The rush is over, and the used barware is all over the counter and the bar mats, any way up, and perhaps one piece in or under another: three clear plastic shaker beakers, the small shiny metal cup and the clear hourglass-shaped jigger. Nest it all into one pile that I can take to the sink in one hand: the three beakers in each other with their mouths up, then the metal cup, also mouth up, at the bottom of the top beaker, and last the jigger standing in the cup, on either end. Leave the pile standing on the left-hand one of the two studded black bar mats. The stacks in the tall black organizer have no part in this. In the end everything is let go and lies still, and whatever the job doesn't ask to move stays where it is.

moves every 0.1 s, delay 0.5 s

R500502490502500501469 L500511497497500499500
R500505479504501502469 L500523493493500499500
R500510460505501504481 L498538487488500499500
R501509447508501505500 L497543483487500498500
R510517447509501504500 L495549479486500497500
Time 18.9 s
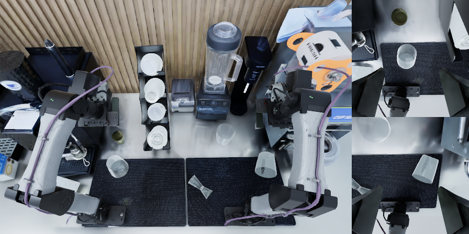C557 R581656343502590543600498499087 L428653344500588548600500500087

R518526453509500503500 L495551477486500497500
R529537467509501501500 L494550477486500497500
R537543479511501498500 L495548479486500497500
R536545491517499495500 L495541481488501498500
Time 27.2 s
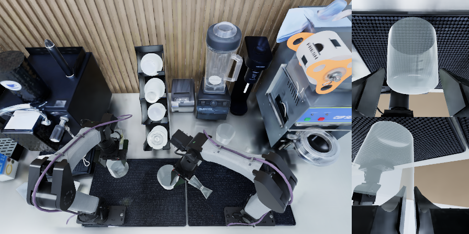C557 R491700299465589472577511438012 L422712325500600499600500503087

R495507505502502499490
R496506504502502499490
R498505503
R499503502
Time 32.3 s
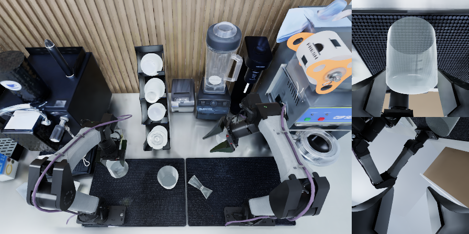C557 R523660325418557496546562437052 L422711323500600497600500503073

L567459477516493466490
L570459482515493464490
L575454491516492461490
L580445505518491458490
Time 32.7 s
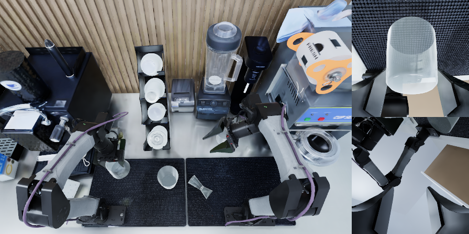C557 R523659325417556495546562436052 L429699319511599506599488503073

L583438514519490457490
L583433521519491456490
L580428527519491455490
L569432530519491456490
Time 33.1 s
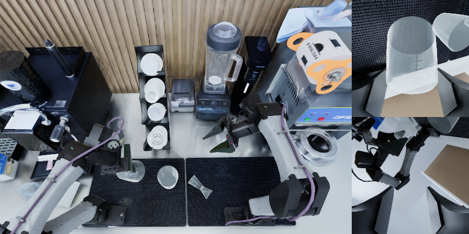C557 R523659325417556495546562436052 L446687309539589524592460499073

L560433529520492457490
L549437526521493459490
L542436523522494460490
L534437522522494461490
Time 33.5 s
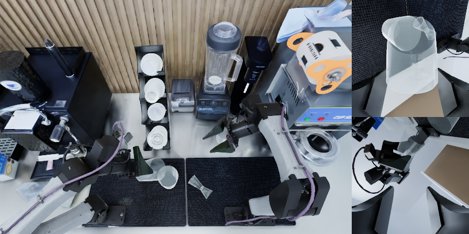C557 R523659325417556495546562436052 L465678306562571534577437493073

L528437521522494462490
L524439519522494463490
L521442517522495465490
L518445515520496466490
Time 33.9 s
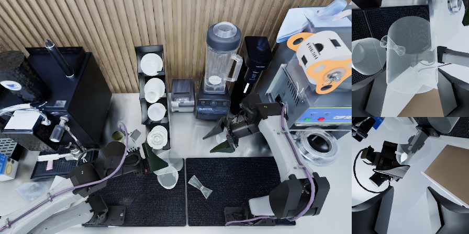C557 R523659325417556495546562436052 L482671311578544545555418485073

L514445513520496467490
L512448511519496469490
L510451509517497471490
L509456507515497474490
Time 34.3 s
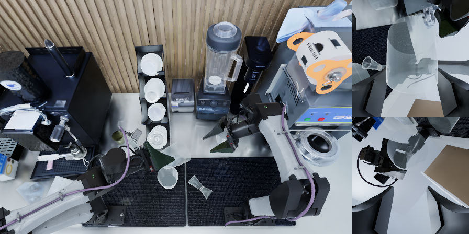C557 R523659325417556495546562437052 L488668315582522552540412475073

L507460506513497477490
L506470504510498482490
L506478504507499487490
L504478502506499488490
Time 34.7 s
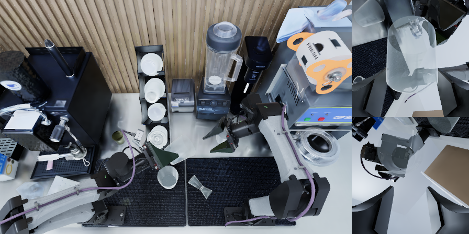C557 R523659325417556495546562437052 L493667319583502556526410465073

L503475501506499488490
L501471500506499488490
L501470500506499488490
L501471500506499488490
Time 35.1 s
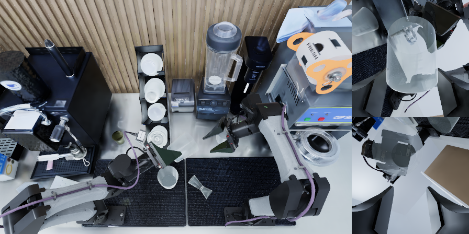C557 R523659325417556495546562437052 L496668322582493557520410460073

L501471500506499488490
L500473500506499489490
L499474500505499490490
L499477499504499491490
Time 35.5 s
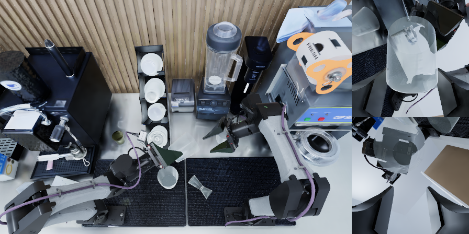C557 R523659325417556495546562437052 L497669322582493557520410460073

L499482499503500493490
L500486499503500495490
L500491500502500497490
L500495500
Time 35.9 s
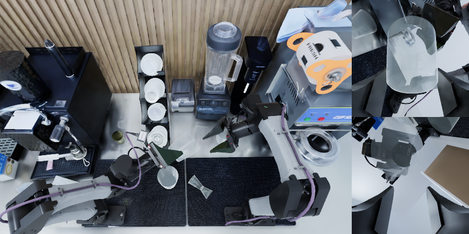C557 R523659325417556495546562437052 L497667322581489557517411459073

L500498500
hold
hold
R495504507501502500500
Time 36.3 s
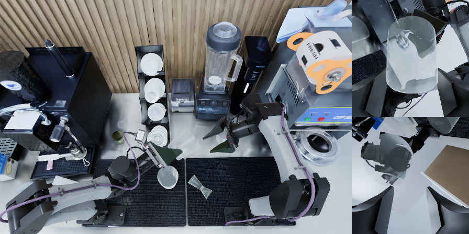C557 R523659325417556495546562437052 L497663322580483557513411456073

R490509513502503500500
R485513512501503500500
R482517508498503500500
R480518504496502500500
R481517503496502500500
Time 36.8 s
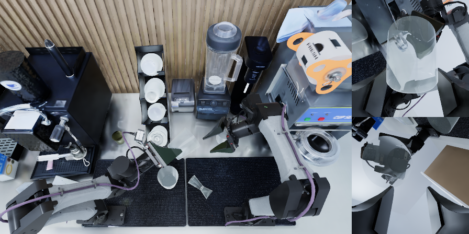C557 R523659325417556496546563437052 L497662322580481557511411455073

R481516502496502500500
R481516500496501500500
R483515495495501500500
R486515491494500500500
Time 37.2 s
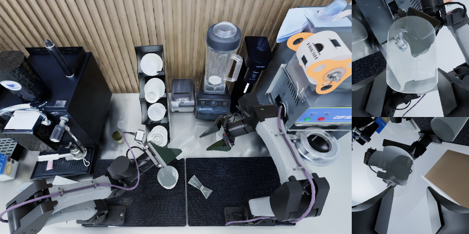C557 R521661328417556499544565438052 L497662322580481557511411455073

R491511492495500499500
R495508495496500499500
R497507498497501500500
R497506498497500500500
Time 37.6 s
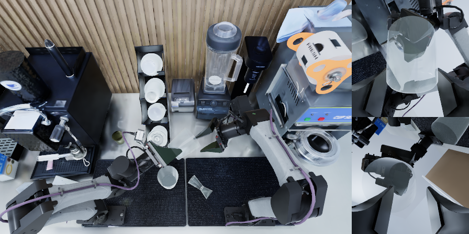C557 R515665328417556498545563437052 L497662322580481557511411455073

R497506497497500500500
R497507496496500499500
R497506497497500500460
R498504498498500500460
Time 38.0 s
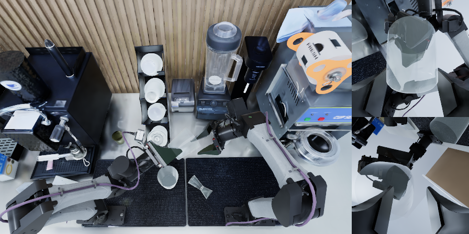C557 R513667326418557497545562435052 L497662322580481557511411455073

R499502500499500500463
R500500500499500500487
R500500500500500500493
R499499500500500500494
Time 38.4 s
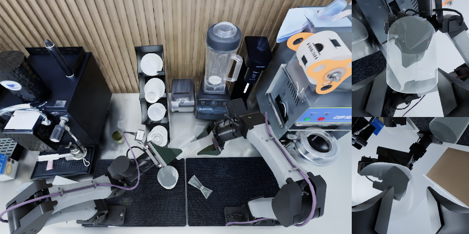C557 R512668326418557496545561434044 L497662322580482557512411455073

R499499500500500500494
hold
hold
hold
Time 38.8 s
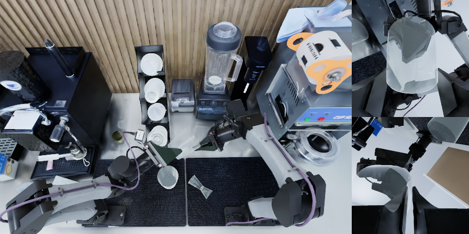C557 R512668326418557495545559433007 L497662322580482558512411455073

L500500500500500500514
L500500500500500500514
R500499500500500501495 L501500500500500500512
R501499501500500501495
R501499501501500501495 L493507495499500502500
L485513490498500503500
L474524483496500506500
L468539479494500511500
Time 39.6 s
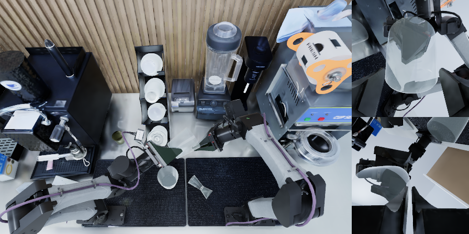C557 R512669325418557495545559433006 L497662322580482558512411455086

L467556482493501521500
L470573488491502530500
L471579492491502535460
L470581494492502537460
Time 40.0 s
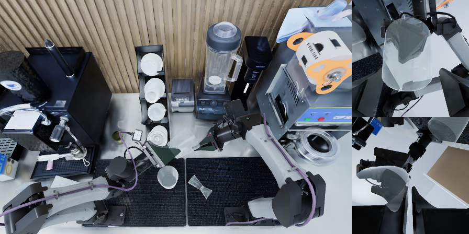C557 R511668325418557495545559433006 L494660321579480558511412454086

R499506500504501492495 L468576491493504536473
R498512502508503485495 L466571490494505535500
R497514501513504477495 L466563487494510535500
R496514500516505472495 L465553483494515534500
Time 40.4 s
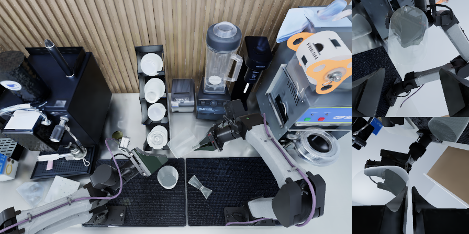C557 R511668326418556495545560433006 L484663315580485558516412455079

R497513500519506468495 L465541487495517533500
R498510502521507467495 L465535488496519532500
R499506504522507467495 L468533491494520531500
R501505504522508467495 L471533493492520530500
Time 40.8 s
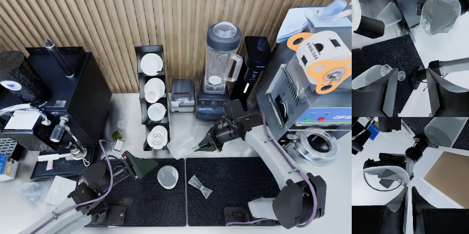C557 R511670325422563498550559436006 L472675315580507560539418458045

R503505503522509466495 L473531492490521529500
R505505502523509466495 L473527491489522528500
R505506503523509466495 L470525495489523529500
R506508504522509465495 L466524499489524530500
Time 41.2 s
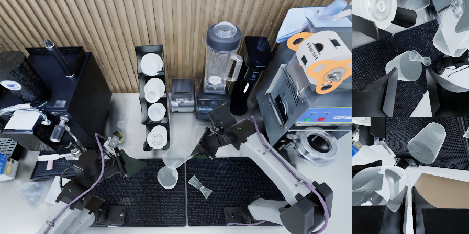C557 R507675320443581509567553449006 L459681317576531556559432457045

R505507504522508466495 L463525506490526531500
R505504503523507467495 L459526511491527531500
R504502504521505472495 L458527516493530529500
R503500505520505476495 L457526519494532527500
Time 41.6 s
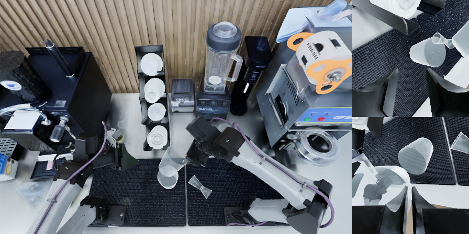C557 R503675315466590528582543462006 L450685321570556544571447453045

R500499507516504482495 L459527523494535524500
R495498506514503487495 L459527526494537521500
R499497508510503491495 L461527528493539517500
R504495509509503493495 L462528528493540515500
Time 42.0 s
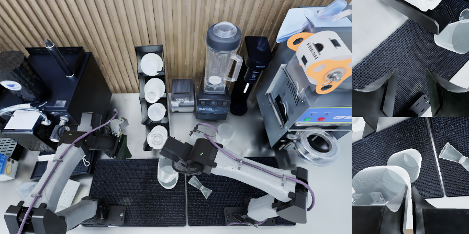C557 R499678311488590542591527469006 L442688329561574528573462443045

R508494510507503494495 L464528526492539512500
R508494509507502494495 L466527523491538511500
R508495509506502494495 L470525518490533509500
R508495509506502494495 L473524513489528508500
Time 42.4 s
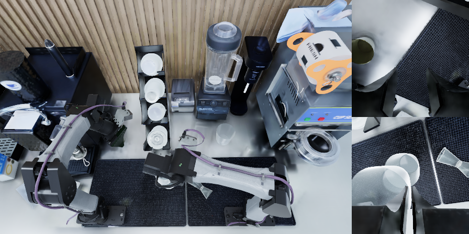C557 R494680309501585553595516472006 L430693347546588514558482421045

R507497508506502495495 L480523506489521506500
R506499505504501496495 L485522502489515504500
R504499503503501497495 L490520490488510503500
R502500501 L493518481486507502500
